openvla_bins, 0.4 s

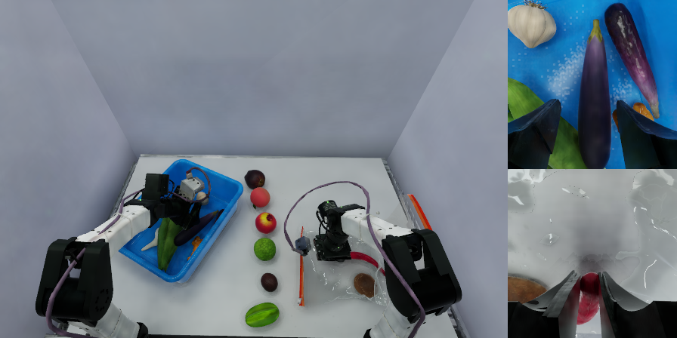R 278 287 864, 1 67 74, -7 -74 67, 18. L -211 158 898, 49 9 87, 74 49 -46, 59. Camera 864, -1 -66 -75

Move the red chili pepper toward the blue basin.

105 122 131 128 107 104 0 128 128 128 128 128 128 166
